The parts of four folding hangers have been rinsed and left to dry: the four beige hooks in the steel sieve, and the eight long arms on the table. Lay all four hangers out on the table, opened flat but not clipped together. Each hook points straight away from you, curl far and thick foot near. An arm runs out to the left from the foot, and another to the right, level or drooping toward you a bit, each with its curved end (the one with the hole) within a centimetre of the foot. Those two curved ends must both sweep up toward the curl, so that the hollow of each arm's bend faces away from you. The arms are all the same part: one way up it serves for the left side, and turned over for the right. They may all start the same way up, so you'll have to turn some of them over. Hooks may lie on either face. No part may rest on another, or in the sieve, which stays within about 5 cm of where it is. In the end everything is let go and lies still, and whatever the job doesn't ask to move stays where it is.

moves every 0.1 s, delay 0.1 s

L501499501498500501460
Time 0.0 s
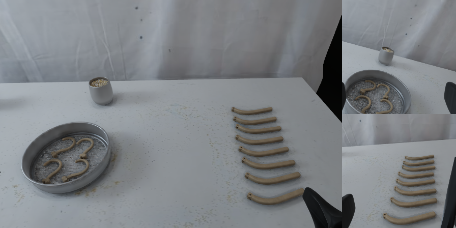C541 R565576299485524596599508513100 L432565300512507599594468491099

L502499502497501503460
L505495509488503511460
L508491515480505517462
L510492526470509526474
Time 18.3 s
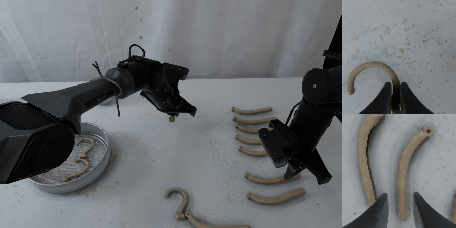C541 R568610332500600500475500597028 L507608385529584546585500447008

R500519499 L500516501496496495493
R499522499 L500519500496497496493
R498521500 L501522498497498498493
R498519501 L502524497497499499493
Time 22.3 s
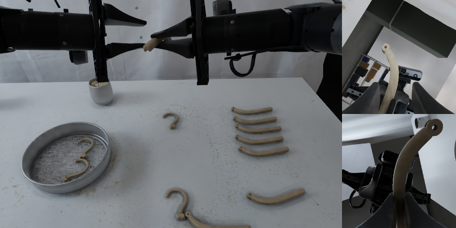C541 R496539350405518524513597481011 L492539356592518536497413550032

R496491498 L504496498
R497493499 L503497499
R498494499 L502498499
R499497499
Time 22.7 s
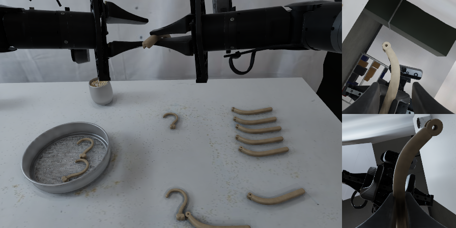C541 R496537350404517524512597481011 L493538356592517536496413549032

hold
hold
hold
L502501501
L504502503500500499500
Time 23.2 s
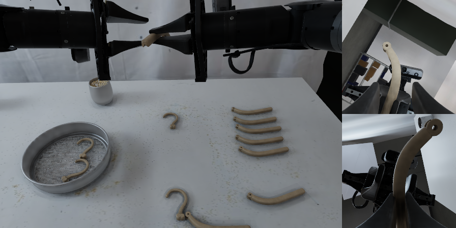C541 R496537350404516524511597481011 L493538356592516535497413549032

L509502506501499499500
L513502509502499499500
L516502510
L516502511
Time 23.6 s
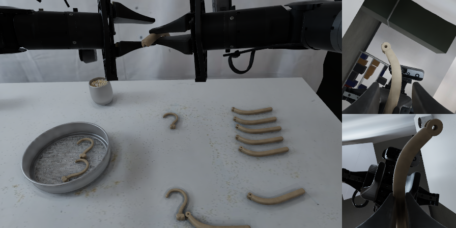C541 R496537350404516524511597481011 L497538357593515534496412548032

L512503508
L507502507
L502502505499498500468
L500501505499498500468
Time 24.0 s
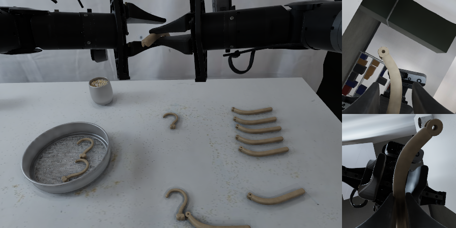C541 R496536350404516525511598481011 L501539358593515534496412547026

R499502498 L498499504499497500480
R499502499503499498490 L498501503497498499488
R499502499503499498490 L499501503497498499488
R499502499503499499490 L499501502497498499488
R499502499503499499519 L499501502497498499490
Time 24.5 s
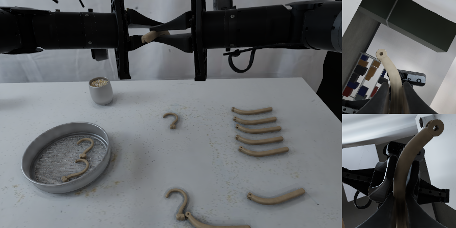C541 R496536350404515525509597478011 L501539359593514535497411545013

R500502499503499499519 L499501502497498499490
R499502499501499499514 L499501502497498500490
R500501500496500501500
R505499498495500502500 L496499496503501501490
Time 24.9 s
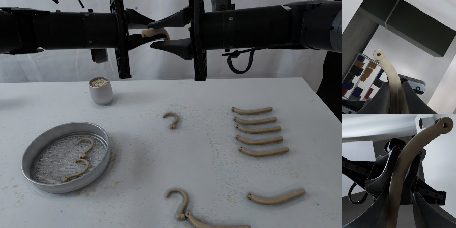C541 R495536350404516524513598485028 L501539360592514537494413550012

R509498495495500502500 L493499494503501501490
R517499492497499500500 L485498490503502502490
R526498492499500499500 L480496486503503502490
R526504500505500494500 L480503489507504506490
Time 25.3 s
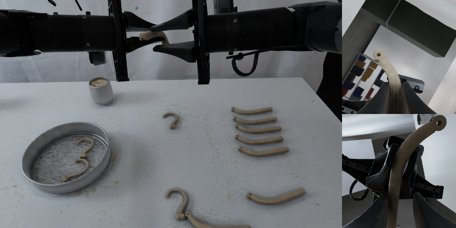C541 R498537348404516522513598483028 L499540358592515536494413550012

R523512508510499491500 L485512493510504510490
R524528519519496482500 L493529502519506519490
R528540527527494475500 L499541510526508525490
R537555534533490468500 L501557516534512533490
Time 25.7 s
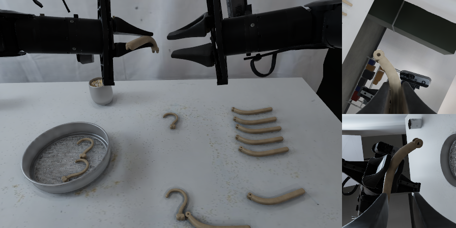C541 R505542350406526521526597498028 L494544358591521535506408539012

R544564537536487463500 L500567520538515538490
R553568537536483461500 L498571519541520540490
R559568535536480460500 L495571519542524541490
R567567532533475459500 L493570518543528540490
